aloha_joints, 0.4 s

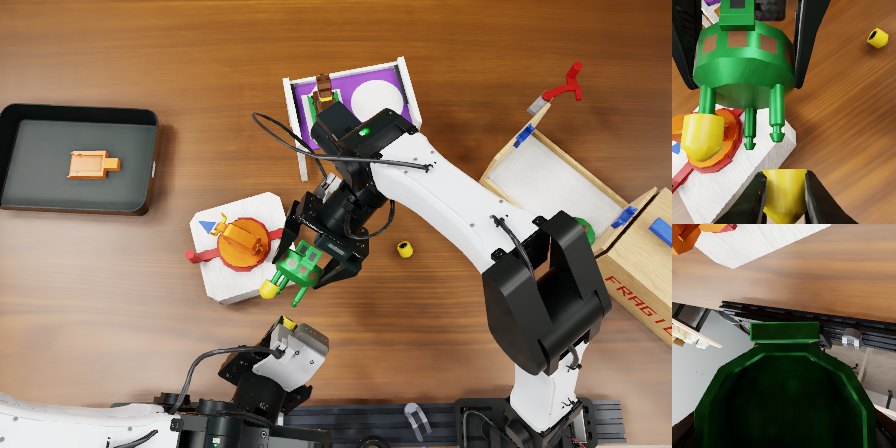R joints 36 115 89 -71 -51 51, 206 71 152, -53 58 -62, -44 -81 -38, 64. L joints -95 52 29 -51 -57 -46, 124 89 146, 82 -24 -53, -47 -80 -38, 20. Camera 29 22 903, 30 0 -95, -1 -100 0
[-1.656, 0.901, 0.499, -0.897, -0.995, -0.803, 0.20, 0.635, 2.000, 1.558, -1.234, -0.887, 0.897, 0.67]

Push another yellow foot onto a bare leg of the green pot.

[-1.652, 0.908, 0.480, -0.898, -1.019, -0.801, 0.07, 0.635, 2.000, 1.558, -1.234, -0.887, 0.897, 0.54]
